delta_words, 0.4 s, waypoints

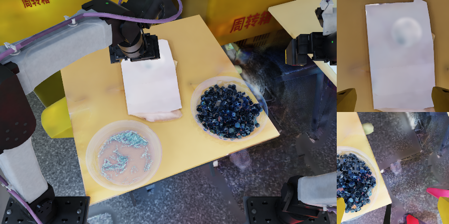R 357 469 440, 0 89 45, 100 0 0, 92. L -84 532 512, -2 85 53, 99 -5 11, 73. Camera 716, 1 86 52, 100 -1 0

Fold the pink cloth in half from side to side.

R near 1 tipaway 0 open 1 L left 50 up 13 near 16 tipnear 2 tipleft 1 open 6
